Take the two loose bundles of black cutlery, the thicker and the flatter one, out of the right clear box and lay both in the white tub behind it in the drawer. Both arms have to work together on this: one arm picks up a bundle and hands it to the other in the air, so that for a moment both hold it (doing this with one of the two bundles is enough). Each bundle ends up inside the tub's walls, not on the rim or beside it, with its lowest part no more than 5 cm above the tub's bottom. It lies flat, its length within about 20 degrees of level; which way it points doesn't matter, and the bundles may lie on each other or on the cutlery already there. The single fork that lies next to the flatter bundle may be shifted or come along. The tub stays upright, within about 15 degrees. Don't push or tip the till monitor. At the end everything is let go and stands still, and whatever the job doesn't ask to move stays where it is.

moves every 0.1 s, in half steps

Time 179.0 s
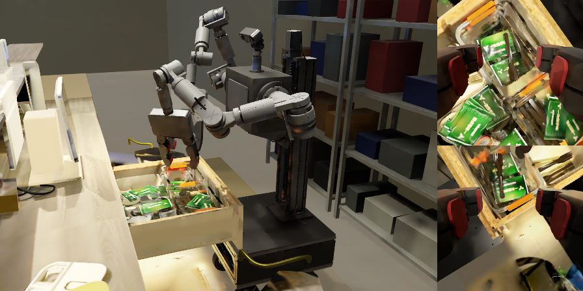C521 R460678696491590458403500523106e487536795 L460684661514593535594499465106e496611591 E500537

L494502498
L496502499
hold
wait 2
L501510498499500502460
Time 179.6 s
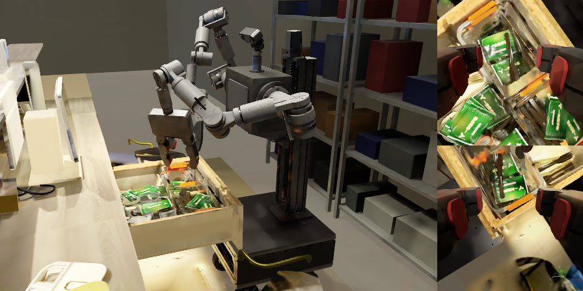C521 R460678696491590458403500523106e487536795 L459683661513593535594500465074e497611590 E500537

L503518499499500502460
L503534497497498503496
L504548495497496503479
L506554496497496503517
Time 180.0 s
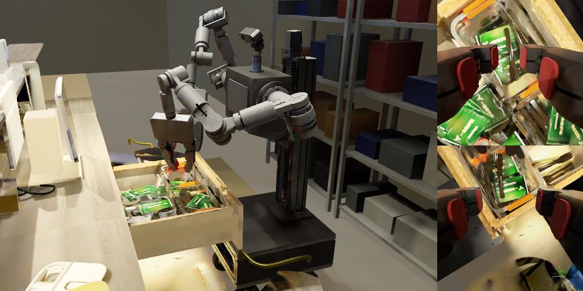C521 R460678696491590458403500523106e487536795 L460689660511594534594501466052e497616588 E500537

L505556498497494503500
L507560504
L507564511497498501507
L506564515
